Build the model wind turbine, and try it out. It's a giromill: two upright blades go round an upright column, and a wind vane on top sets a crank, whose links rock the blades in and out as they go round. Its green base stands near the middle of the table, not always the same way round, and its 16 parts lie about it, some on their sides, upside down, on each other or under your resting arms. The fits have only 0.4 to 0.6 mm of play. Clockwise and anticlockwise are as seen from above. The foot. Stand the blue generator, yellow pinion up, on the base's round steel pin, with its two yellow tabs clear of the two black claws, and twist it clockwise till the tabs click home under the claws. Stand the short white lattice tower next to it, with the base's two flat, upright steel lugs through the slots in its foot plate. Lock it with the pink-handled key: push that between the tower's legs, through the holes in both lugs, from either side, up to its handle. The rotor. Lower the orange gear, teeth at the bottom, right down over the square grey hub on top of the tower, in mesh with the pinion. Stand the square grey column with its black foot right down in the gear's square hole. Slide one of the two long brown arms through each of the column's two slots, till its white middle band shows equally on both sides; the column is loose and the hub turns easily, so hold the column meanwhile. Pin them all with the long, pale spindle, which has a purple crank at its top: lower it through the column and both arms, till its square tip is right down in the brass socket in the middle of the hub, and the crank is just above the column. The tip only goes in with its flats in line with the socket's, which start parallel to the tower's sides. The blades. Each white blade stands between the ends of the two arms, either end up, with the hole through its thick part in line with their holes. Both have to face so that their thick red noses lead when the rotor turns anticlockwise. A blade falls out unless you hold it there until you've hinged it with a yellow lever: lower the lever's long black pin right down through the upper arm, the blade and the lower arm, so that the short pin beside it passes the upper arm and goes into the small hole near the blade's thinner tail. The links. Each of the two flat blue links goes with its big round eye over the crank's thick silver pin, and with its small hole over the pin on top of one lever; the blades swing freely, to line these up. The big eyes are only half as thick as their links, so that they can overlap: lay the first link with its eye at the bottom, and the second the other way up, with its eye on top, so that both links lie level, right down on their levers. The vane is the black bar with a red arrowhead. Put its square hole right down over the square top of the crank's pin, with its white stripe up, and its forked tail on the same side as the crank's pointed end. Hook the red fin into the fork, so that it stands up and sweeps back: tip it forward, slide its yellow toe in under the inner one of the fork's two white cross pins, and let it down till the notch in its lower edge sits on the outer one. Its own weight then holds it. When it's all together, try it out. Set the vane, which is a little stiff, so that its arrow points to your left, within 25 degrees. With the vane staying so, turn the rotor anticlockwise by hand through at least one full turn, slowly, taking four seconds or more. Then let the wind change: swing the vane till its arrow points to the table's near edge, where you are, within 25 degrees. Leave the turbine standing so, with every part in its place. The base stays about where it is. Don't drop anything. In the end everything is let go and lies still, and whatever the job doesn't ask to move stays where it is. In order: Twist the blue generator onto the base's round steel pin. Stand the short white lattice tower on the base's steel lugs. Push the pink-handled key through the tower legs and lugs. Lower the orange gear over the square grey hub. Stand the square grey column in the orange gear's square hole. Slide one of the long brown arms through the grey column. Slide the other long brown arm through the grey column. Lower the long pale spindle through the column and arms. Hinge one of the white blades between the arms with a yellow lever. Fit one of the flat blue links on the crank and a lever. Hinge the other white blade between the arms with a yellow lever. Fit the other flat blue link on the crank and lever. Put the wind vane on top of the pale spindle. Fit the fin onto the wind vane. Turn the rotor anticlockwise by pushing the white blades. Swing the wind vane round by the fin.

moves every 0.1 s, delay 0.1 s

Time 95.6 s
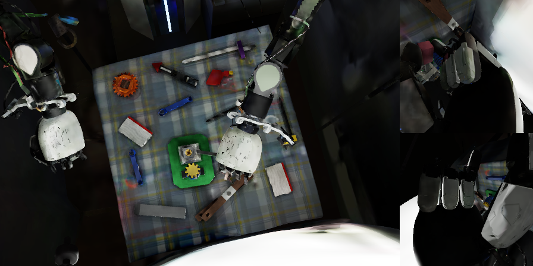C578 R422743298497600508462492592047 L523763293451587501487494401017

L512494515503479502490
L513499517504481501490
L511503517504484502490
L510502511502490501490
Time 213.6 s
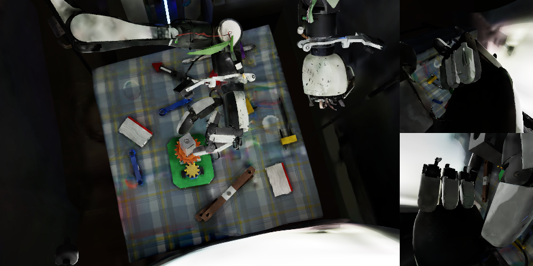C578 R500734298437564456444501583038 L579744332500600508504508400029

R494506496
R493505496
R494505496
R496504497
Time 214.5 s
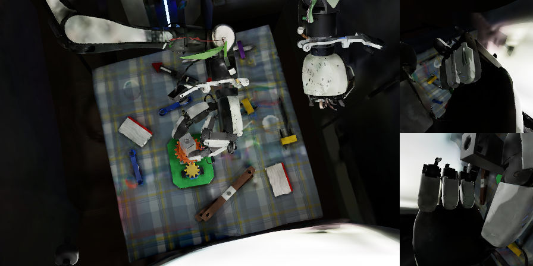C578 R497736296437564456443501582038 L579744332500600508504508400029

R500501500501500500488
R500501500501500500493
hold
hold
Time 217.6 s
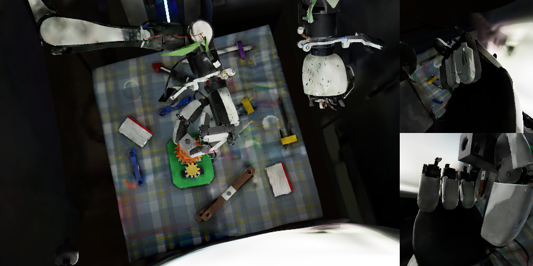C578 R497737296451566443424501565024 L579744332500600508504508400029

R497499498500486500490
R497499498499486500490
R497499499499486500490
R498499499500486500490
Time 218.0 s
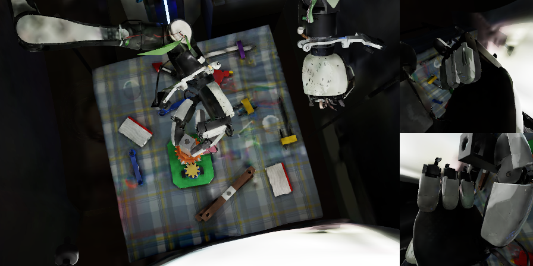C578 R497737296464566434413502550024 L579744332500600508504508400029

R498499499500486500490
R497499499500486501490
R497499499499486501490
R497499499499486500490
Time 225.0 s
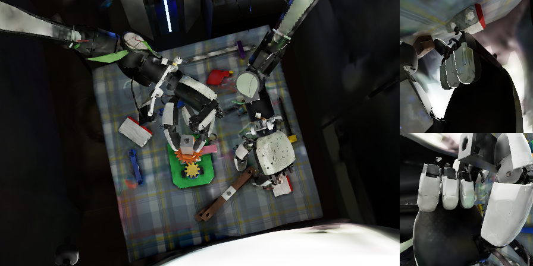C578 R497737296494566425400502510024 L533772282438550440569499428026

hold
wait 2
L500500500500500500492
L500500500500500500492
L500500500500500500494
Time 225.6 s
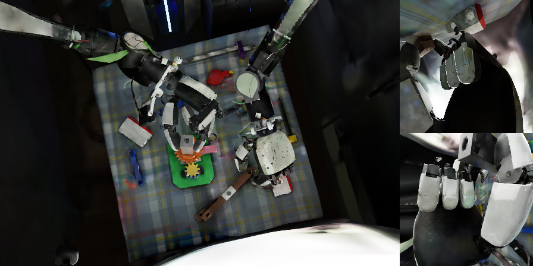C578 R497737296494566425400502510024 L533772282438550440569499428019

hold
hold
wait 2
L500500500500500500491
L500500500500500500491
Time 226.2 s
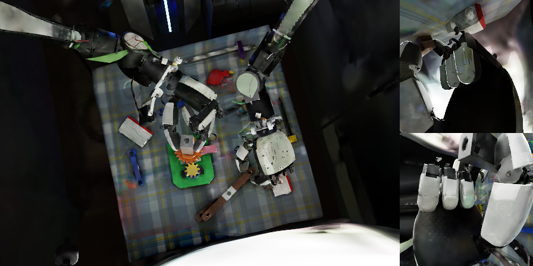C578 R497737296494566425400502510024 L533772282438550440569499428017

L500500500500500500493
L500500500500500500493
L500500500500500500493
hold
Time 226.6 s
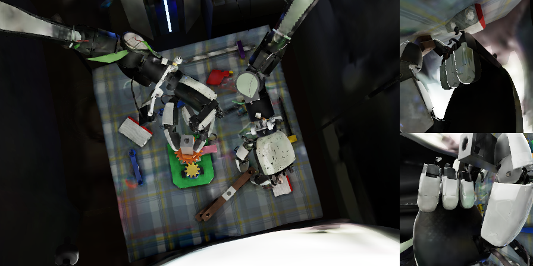C578 R497737296494566425400502510024 L533772282438550440569499428017

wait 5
L500489500
L500478500
L499470500
L502466498
L504478499
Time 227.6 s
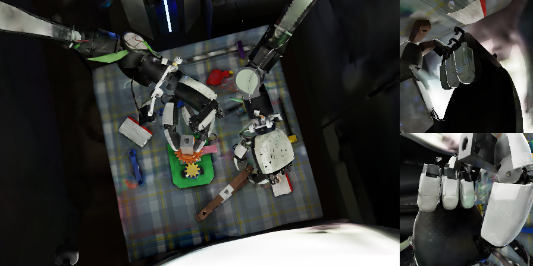C578 R497737296494566425400502510024 L532764282437551441568499427017

L504490499
L502498500
hold
hold
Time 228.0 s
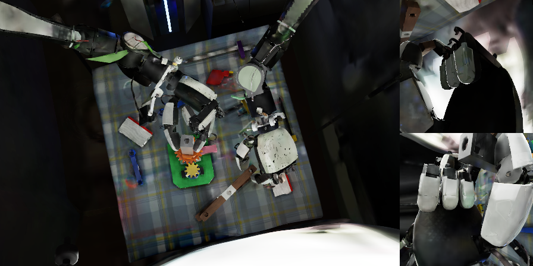C578 R497737296494566425400502510024 L533761282438550440569499428017

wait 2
L515496504501501500490
L529493508502502500490
L540491510502502500490
L531493506
L531496505502505500490
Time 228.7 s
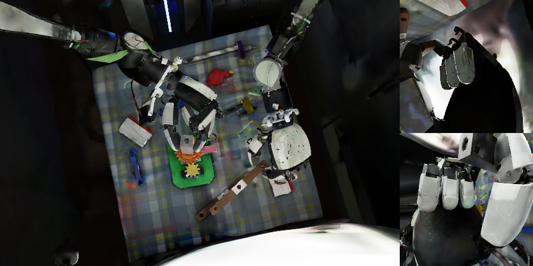C578 R497737296494566425400502510024 L542759285436551443567501426017

L533497506505511501490
L531498505505511501490
L533495503504512502490
L533494503504516502490
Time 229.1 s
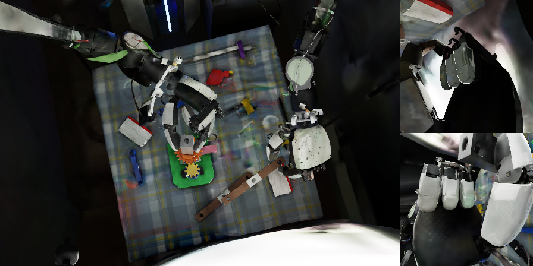C578 R497737296494566425400502510024 L552758287427554458554507416017

L526493503503518502490
L521492503501518503490
L514491504499519503490
L510491505498519503490
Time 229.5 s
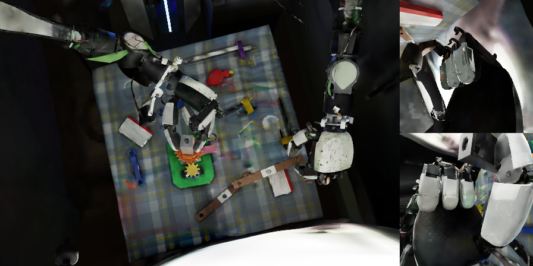C578 R497737296494566425400502510024 L562756289419555481529509405017

L502489504497518505490
L500491505496519502490
L488493504495520502490
L479494503494519503490
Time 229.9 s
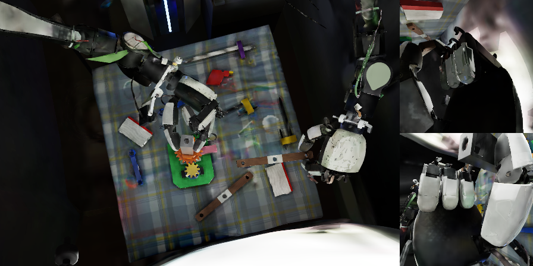C578 R497737296494566425400502510024 L563752291414552498505505400017

L471500499495514503490
L469504496498508502490
L471505495499505501490
L476504495499504501490
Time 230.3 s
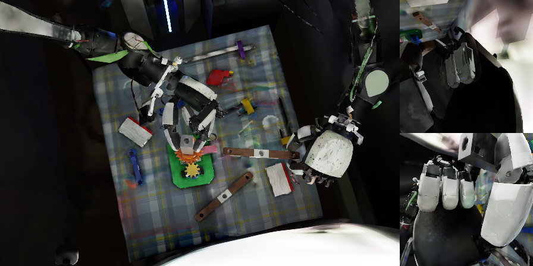C578 R497737296494566425400502510024 L554753290414551508491500400016

L481502496
L484501498
L487500499
L489500500
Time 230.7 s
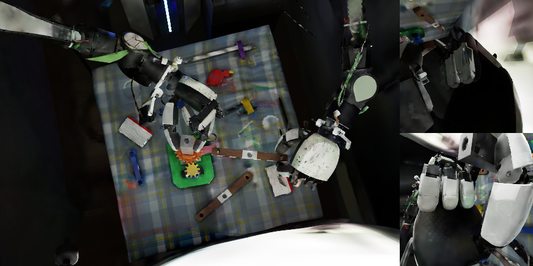C578 R497737295494566425400502510024 L548754290414550510489500401016

L490500500
L490500500
L490499500
L491499500
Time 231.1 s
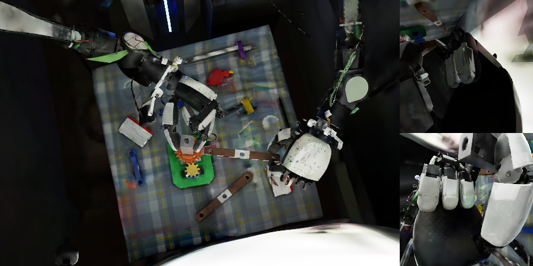C578 R497737295494566425400502510024 L545754290414550510489500401016

L495499500
L498498499
L501498499
hold
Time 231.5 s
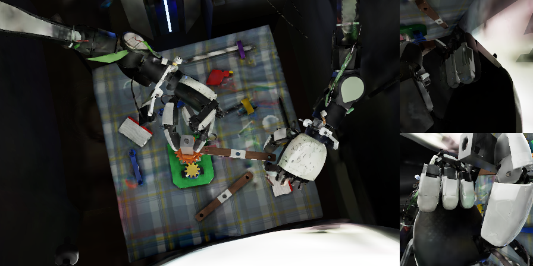C578 R497737295494566425400502510024 L543754290414549510488500401016

hold
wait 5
L498500500
L497499501
L496499501
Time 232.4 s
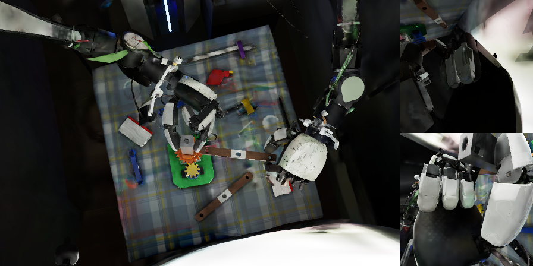C578 R497737295494566425400502510024 L543754290414549510489500401016

L496499501
L497499501
L497499501500499500490
L497499501
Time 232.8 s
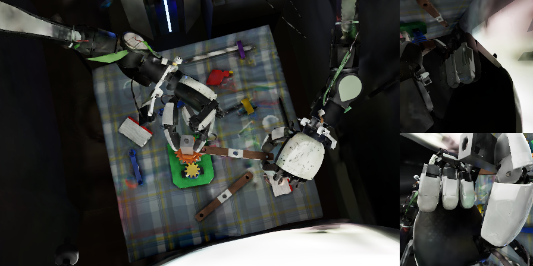C578 R497737295494566425400502510024 L541753291414549510489500401016

L496500501
L496500501
L496500500
L496500500
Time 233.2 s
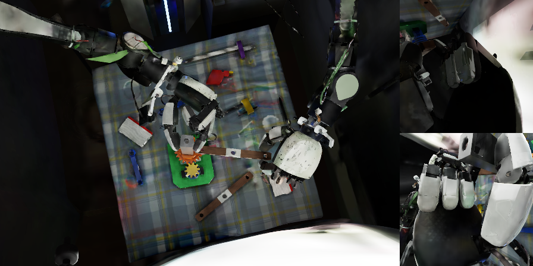C578 R497737295494566425400502510024 L539753291413549509489500401016

L496500500
L496500501
hold
hold
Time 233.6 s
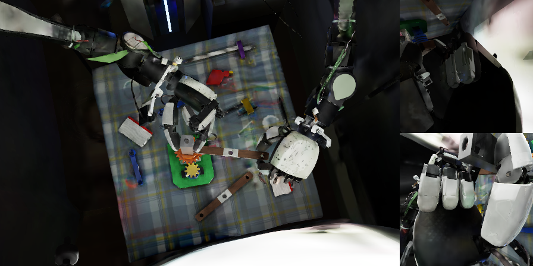C578 R497737295494566425400502510024 L538753291413549510489500401016

hold
hold
L499501500500499499490
L498501501
L497500501
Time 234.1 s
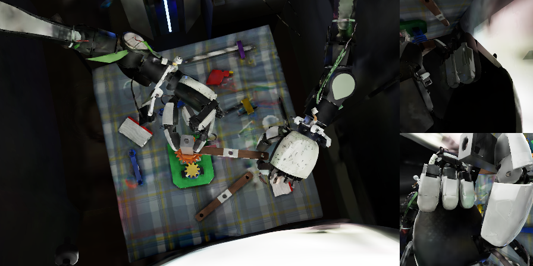C578 R497737295494566425400502510024 L538753291414550509490500401016

L497500501
L497500500
L496500500
L495501500
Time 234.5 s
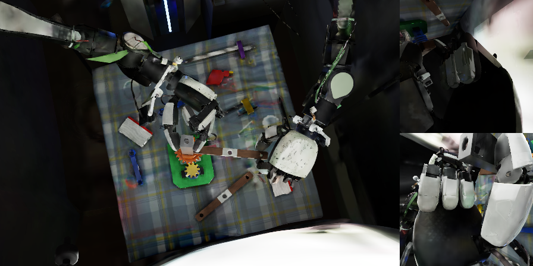C578 R497737295494566425400502510024 L538753291414550508490500400016

L495501501
L495500501
L495500500
L496500500
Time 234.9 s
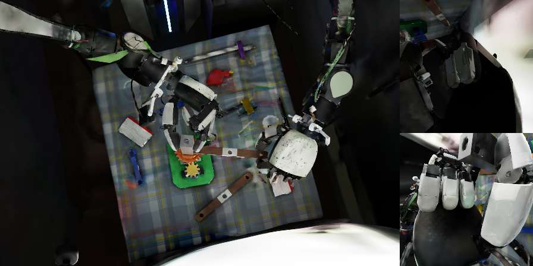C578 R497737295494566425401502510024 L538753291414551508491500400016

L497500500
L497501500
L496501500
L497501500
L497501500
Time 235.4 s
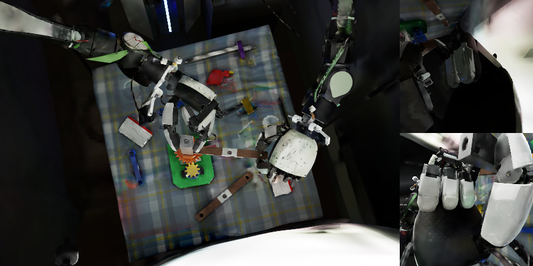C578 R497737295493566425401502510024 L538753291414551508491499400016

L497500500
L497500500
L498501500
L498500500
L498500500
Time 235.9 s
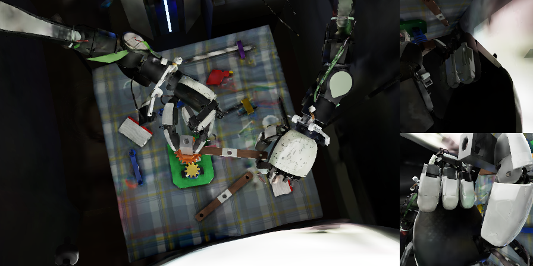C578 R497737295493566425401502510024 L537753291414551508491500400016

hold
hold
L503500500
L504500500
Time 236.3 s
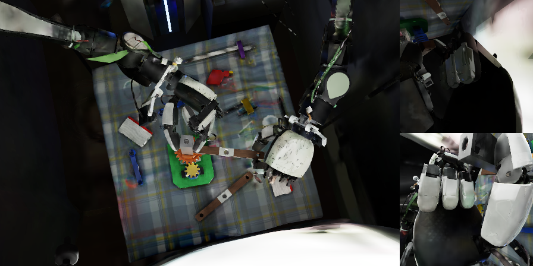C578 R497737295494566425401502510024 L536753291414550508490500400016

L504500500
L503500500
hold
L498500501
L496500501500499500490
L493500502
L494500502
L495499501
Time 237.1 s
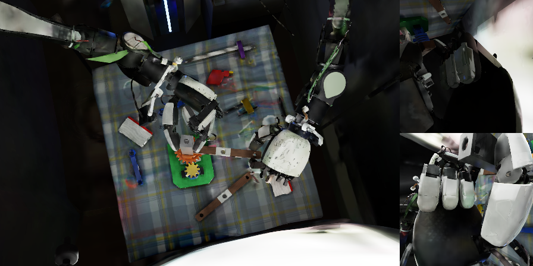C578 R497737295494566425401502510024 L533753292414550508491500400016

L495499501
L494499501
L493499501
L493499501
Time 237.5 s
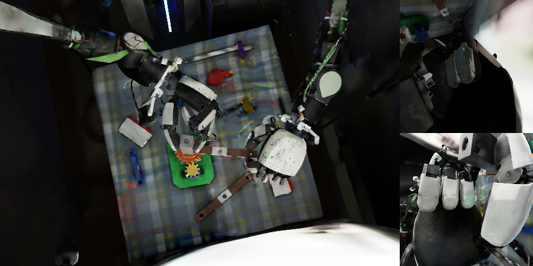C578 R497737295494566425401502510024 L532753292414550508491500400016

L493500501
L493500501
L493499501
L493499501
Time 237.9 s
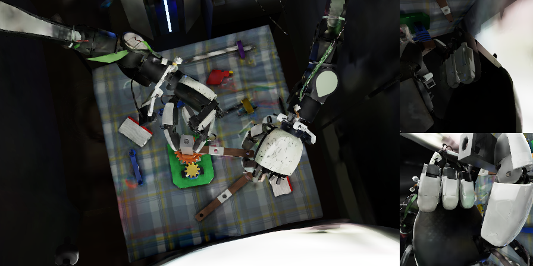C578 R497737295494566425401502510024 L529753292414550507491500400016

L492500501
L492500501
L492499501
L495499500
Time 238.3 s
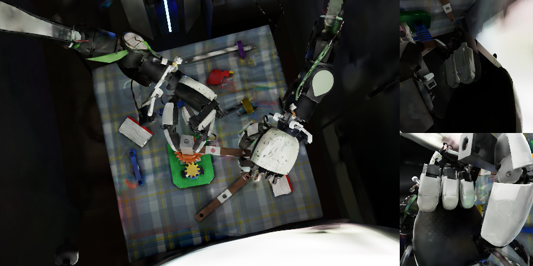C578 R497737295494566425401502510024 L527753293414550507492500400016

L498499500
hold
hold
L496499500
L493500500
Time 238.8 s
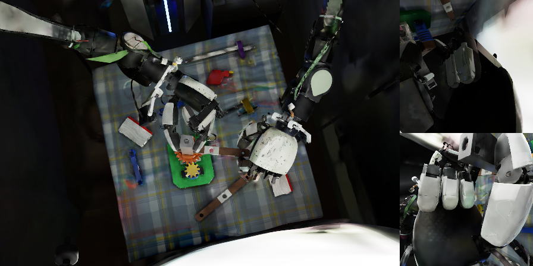C578 R497737295494566425401502510024 L527753293414550507492500400016

L493499500
L493499501
L492500501
L493500501
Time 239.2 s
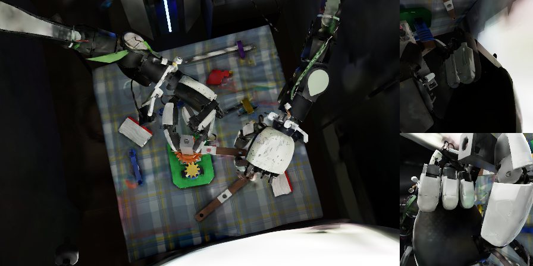C578 R497737295493566425401502510024 L525753293414551507492499400016

L492499501
L491500501
L491500501
L489500502
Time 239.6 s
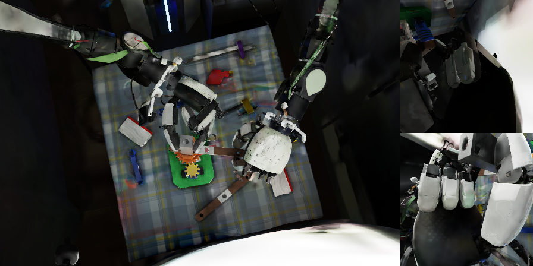C578 R497737295493566425401502510024 L524753293414551506492499400016

L487500502
L487499502
L487500502
L489500502
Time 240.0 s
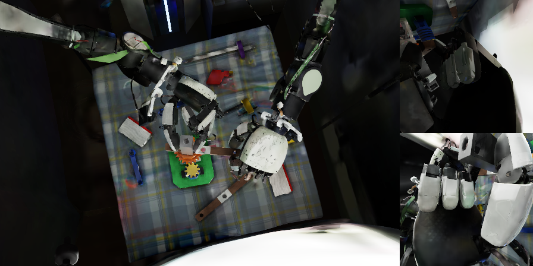C578 R497737295494566425401502510024 L521753293414551506492500400016

L491499501
L491499501
L490500501
L491499501
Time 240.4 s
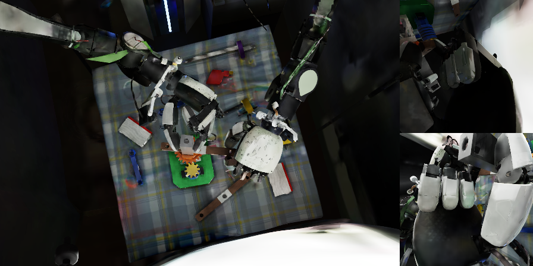C578 R497737295494566425401501510024 L519753293414551507492499400016

L491499502
L491499502501500501490
L491499501
L491500501
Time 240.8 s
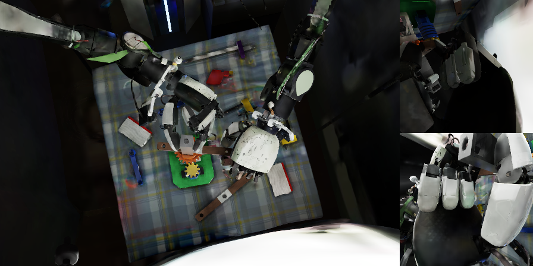C578 R497737295493566425401501510024 L517753293414551506493500400016

L488500502
L489499502
L492499502
L496499501
